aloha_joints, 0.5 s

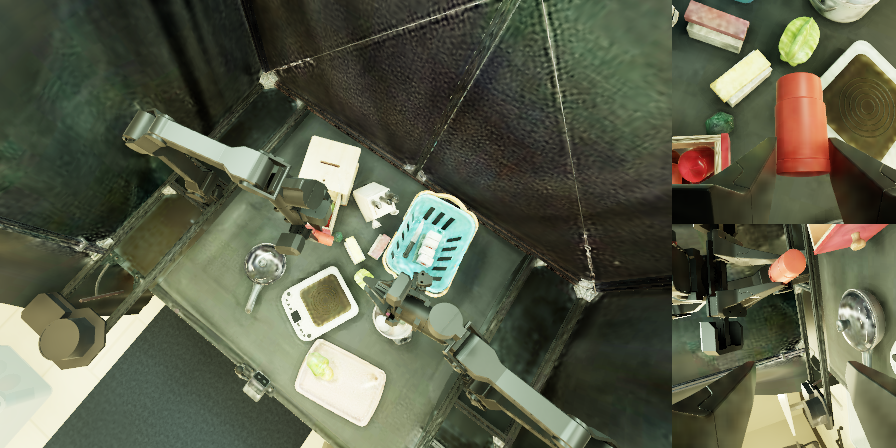R joints 4 65 36 13 -12 98, 25 -83 223, -5 96 -26, -18 -27 -95, 45. L joints -4 86 76 -48 9 -9, 59 88 189, -4 -55 -83, -94 -27 22, 22. Camera -68 -57 971, 22 15 -96, 58 -82 0
[-0.078, 1.492, 1.318, -0.830, 0.162, -0.153, 0.26, 0.063, 1.130, 0.632, 0.228, -0.202, 1.713, 0.53]

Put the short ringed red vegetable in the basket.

[-0.185, 1.541, 1.165, -0.201, 0.220, -0.084, 0.19, 0.063, 1.130, 0.632, 0.228, -0.202, 1.713, 0.53]
